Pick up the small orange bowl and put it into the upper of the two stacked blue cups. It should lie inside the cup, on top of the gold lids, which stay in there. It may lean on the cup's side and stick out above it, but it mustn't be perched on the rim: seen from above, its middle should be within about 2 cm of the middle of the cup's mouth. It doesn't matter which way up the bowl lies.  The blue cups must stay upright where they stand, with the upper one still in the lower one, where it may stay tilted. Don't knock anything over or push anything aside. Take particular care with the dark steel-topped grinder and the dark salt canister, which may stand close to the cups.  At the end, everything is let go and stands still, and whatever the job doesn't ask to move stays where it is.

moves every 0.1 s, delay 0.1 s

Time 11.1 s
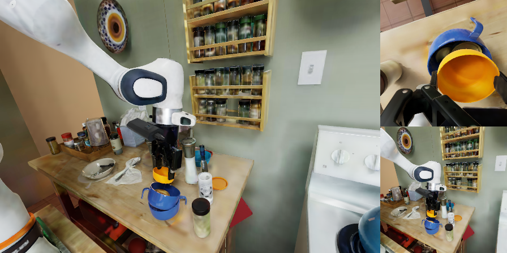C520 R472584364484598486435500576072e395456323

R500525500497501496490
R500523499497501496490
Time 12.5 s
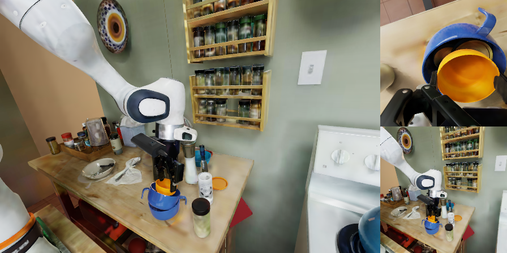C520 R473595365485598484436502577072e401457329

R498502498499500497490
R498501498
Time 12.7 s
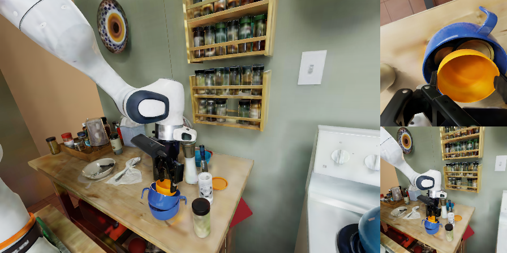C520 R473596365486598484436504577072e401457329

R499499499
R500498499
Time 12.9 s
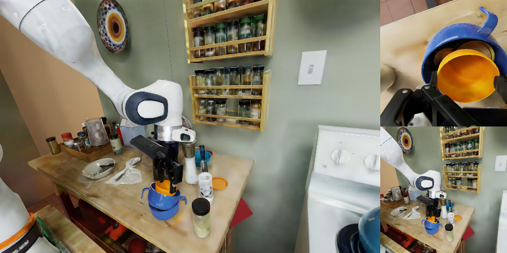C520 R472597365487598483436505577072e401457329

R500497499
R500497498
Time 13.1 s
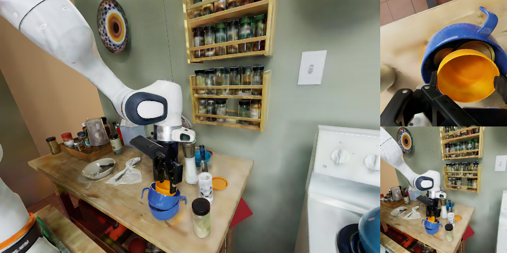C520 R473596365488598483436505577072e401457329

R500498498
R499499499
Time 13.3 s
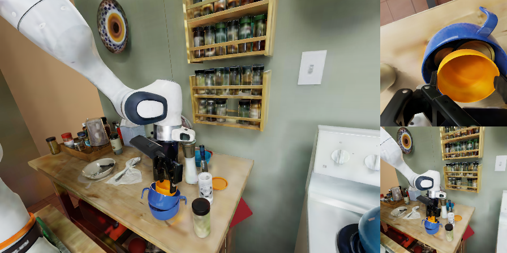C520 R473596365488598484436505577072e400457329

R499499499
hold
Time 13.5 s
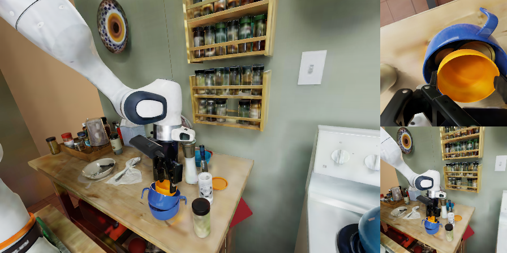C520 R473596364488598484436505577072e400457328

hold
hold
R500500500500500500515
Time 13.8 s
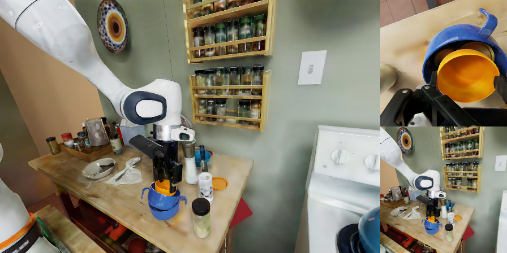C520 R472596364488598484436505577072e400457328

R500500500500500500515
R500500500500500500515
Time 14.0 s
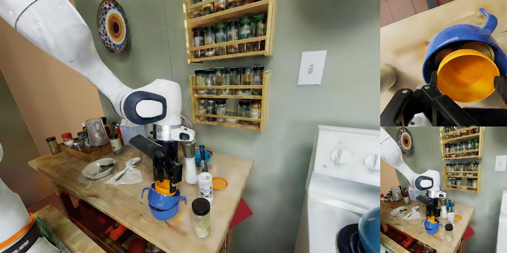C520 R472596364488598484436505577078e400457328

R500500500500500500509
R501491501
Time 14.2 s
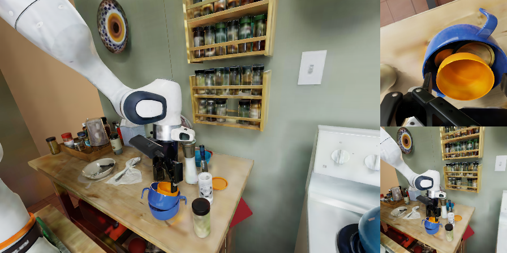C520 R472596364488598484436505577087e400457328

R501481502
R501463502
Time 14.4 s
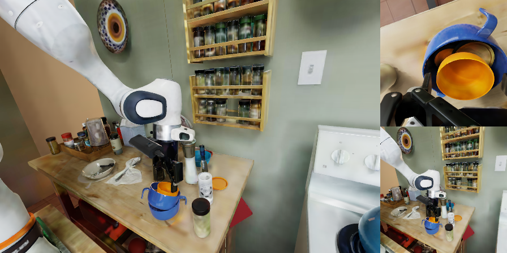C520 R473595365488598484436505577087e399457327

R502448502
R502439501
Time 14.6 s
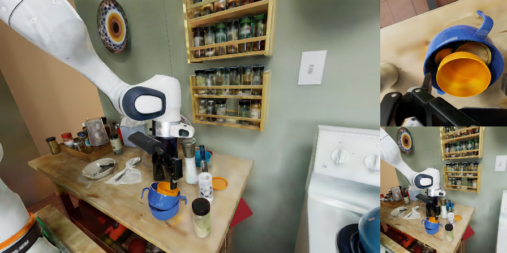C520 R472589365488598484436505577087e396456325

R502436501
R501454500
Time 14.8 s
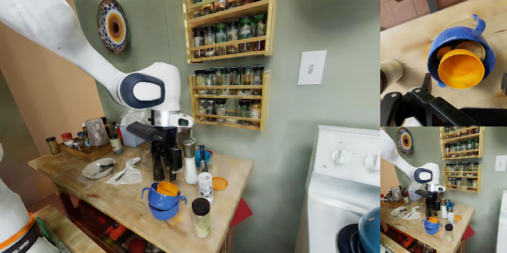C520 R473580365488598484436505577087e392455321

R500473500
R500489501
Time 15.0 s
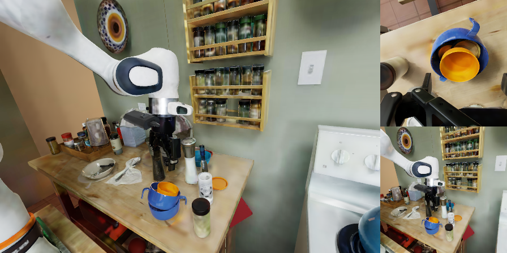C520 R473574365489598485436505577087e389455318

R501498501
R501501501
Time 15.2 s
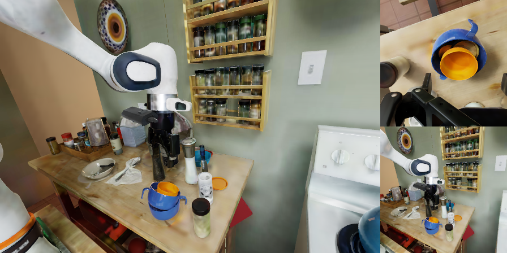C520 R472573364489598485436505577087e388455318

R502501501
R502501502
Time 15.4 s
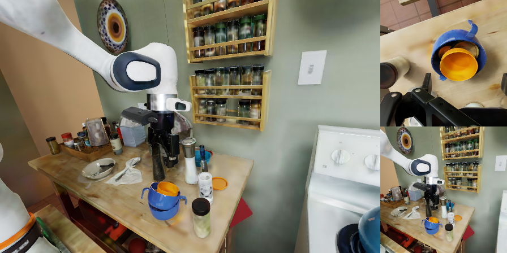C520 R472573364489598485436505577087e388455318

R503501502
R503501502
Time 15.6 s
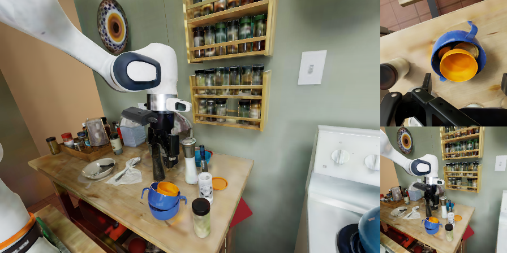C520 R472573364488598484436505577087e388455318

R503500502
R502500502
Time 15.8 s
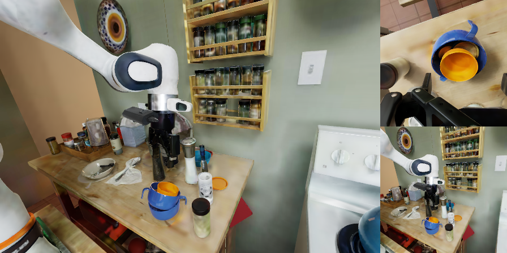C520 R473573365488598484436505577087e389455318

hold
hold
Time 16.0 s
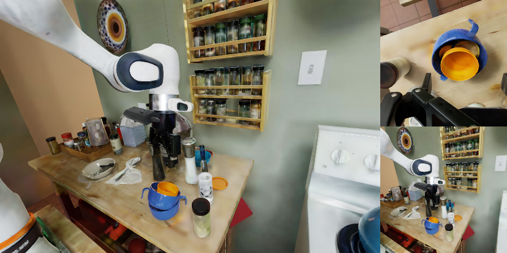C520 R473573365488598483436505577087e389455319

hold
hold
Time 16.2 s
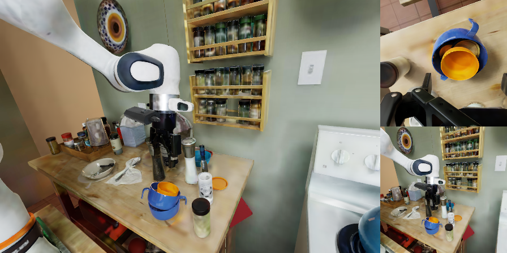C520 R473573365488598483436505577087e390455319

hold
hold
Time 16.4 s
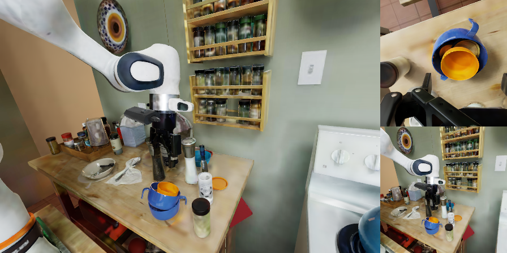C520 R473573365488598483436505577087e390455319

hold
hold
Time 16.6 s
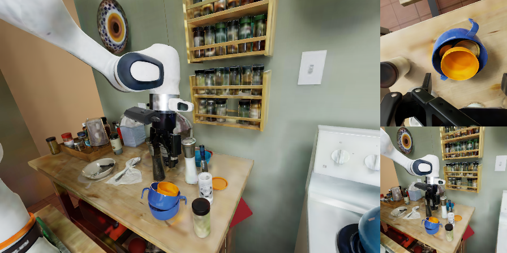C520 R473573365488598483436505577087e390455319

hold
hold
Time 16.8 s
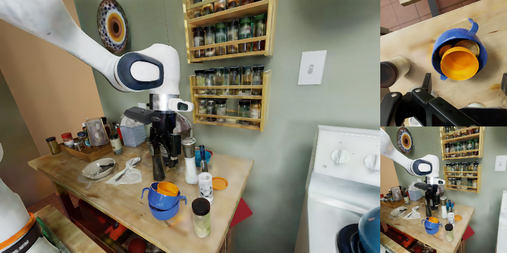C520 R473573365488598483436505577087e390455319

hold
hold
